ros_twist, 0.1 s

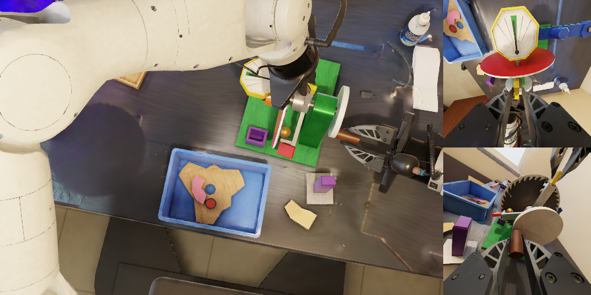R 395 -177 109, 26 91 -32, 87 -8 49, 21. L 429 -82 234, -1 -37 -93, 98 -18 6, 19. Camera 107 1 1068, 23 4 -97, 18 -98 0

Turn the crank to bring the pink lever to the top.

right_twist: {linear: {x: -0.010, y: -0.001, z: -0.009}, angular: {x: -0.05, y: 0.01, z: 0.01}}
right_gripper: {position: 0.000}
left_twist: {linear: {x: -0.009, y: -0.003, z: 0.115}, angular: {x: 0.00, y: 0.03, z: 0.02}}
left_gripper: {position: 0.022}
